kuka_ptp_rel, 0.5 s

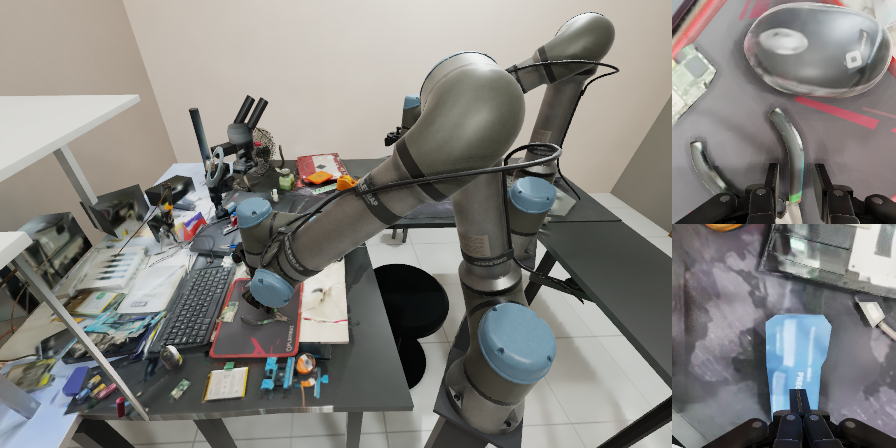R joints -90 -94 -124 -54 91 7, 433 -412 95, -1 0 -100, -14 -99 0, 1. L joints -72 -112 -115 -44 92 35, 537 323 21, 0 0 -100, -29 -96 0, 30. Camera 118 693 695, 40 -69 -60, -87 -50 0

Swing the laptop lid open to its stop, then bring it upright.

R: GRIP(0.0)
L: PTP_REL {A1 0.04, A2 3.26, A3 1.46, A4 -4.71, A5 0.00, A6 0.04}
L: GRIP(29.8)
